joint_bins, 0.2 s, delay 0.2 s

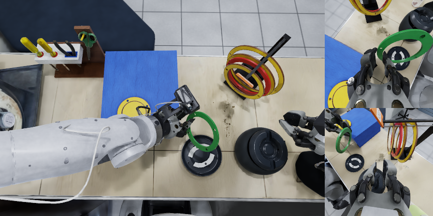R joints -41 34 41 -129 7 -31 10, 360 -298 232, 61 61 -50, 71 -71 0, 17. L joints -52 -64 49 -125 -34 7 5, 377 -43 170, 37 -70 -61, -86 -50 6, 14. Camera 240 37 753, 28 0 -96, 1 -100 0

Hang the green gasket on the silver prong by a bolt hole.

128 128 128 128 128 128 128 37 170 114 114 153 118 138 174 0
